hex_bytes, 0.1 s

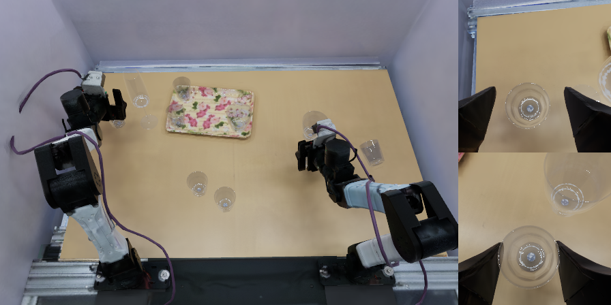R 237 906 519, -24 43 87, 96 1 27, 62. L -393 859 677, 9 34 94, 99 1 -10, 83. Camera 972, -1 87 49, 100 1 0

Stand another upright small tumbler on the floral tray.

81C7FF7DC8027D580061B800800800800800800016
